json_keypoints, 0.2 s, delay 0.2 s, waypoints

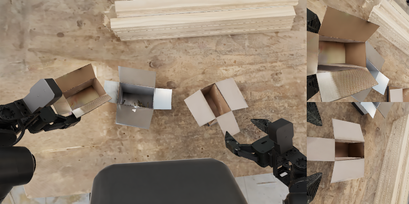R 279 -289 154, 64 28 -71, 41 -91 0, 88. L 341 208 212, 43 -40 -81, -81 -56 -15, 62. Camera 128 21 939, 28 -6 -96, -3 -100 6
{"right": {"points": [201.3, -323.3, 239.2, 256.7, -239.8, 153.9, 300.6, -338.7, 154.2]}, "left": {"points": [289.4, 256.6, 308.4, 307.7, 185.1, 205.3, 374.6, 231.2, 217.9]}}

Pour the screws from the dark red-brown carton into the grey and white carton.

{"right": {"points": [201.2, -322.8, 239.5, 256.7, -239.6, 154.1, 300.2, -338.2, 154.3]}, "left": {"points": [239.6, 287.4, 266.1, 284.4, 215.8, 172.9, 330.1, 275.4, 179.5]}}
